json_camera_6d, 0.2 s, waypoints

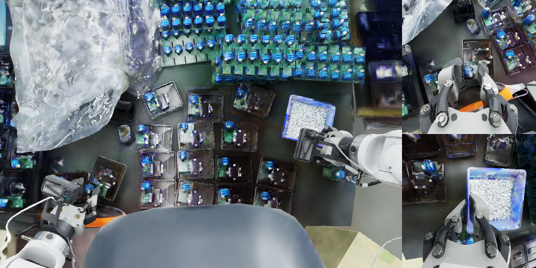R 257 20 946, -53 -12 84, 23 -97 1, 4. L -261 128 903, 26 -62 74, 94 33 -6, 26. Camera 1010, 0 -18 -98
{"right": {"position": [0.257, 0.020, 0.946], "rotation": [-0.814, -0.201, -0.545, 0.234, -0.972, 0.010], "gripper": 0.004}, "left": {"position": [-0.261, 0.128, 0.903], "rotation": [0.203, -0.715, -0.669, 0.944, 0.325, -0.061], "gripper": 0.026}}

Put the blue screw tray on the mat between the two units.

{"right": {"position": [0.256, 0.020, 0.953], "rotation": [-0.811, -0.200, -0.550, 0.234, -0.972, 0.008], "gripper": 0.000}, "left": {"position": [-0.258, 0.132, 0.906], "rotation": [0.214, -0.711, -0.669, 0.937, 0.343, -0.064], "gripper": 0.000}}
